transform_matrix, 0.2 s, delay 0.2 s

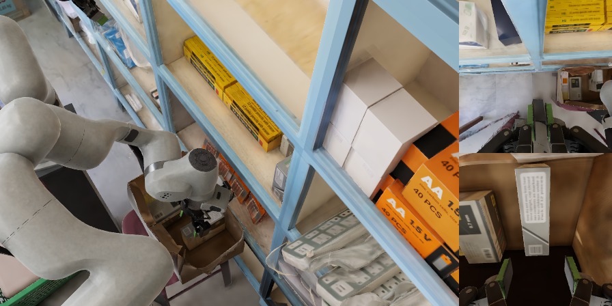R 236 -71 -252, -17 -1 -99, 8 -100 0, 70. L 225 301 262, 37 4 -93, 11 -99 0, 17. Camera 98 -555 1050, 24 43 -87, 87 -49 0
right matrix: 0.982 0.075 -0.172 0.236 0.074 -0.997 -0.015 -0.071 -0.173 0.002 -0.985 -0.252; gripper: 0.070
left matrix: 0.923 0.106 0.371 0.225 0.100 -0.994 0.035 0.301 0.372 0.004 -0.928 0.262; gripper: 0.017

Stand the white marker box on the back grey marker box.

right matrix: 0.986 0.080 -0.150 0.242 0.078 -0.997 -0.017 -0.069 -0.150 0.005 -0.989 -0.277; gripper: 0.071
left matrix: 0.922 0.107 0.372 0.225 0.101 -0.994 0.036 0.301 0.374 0.005 -0.927 0.262
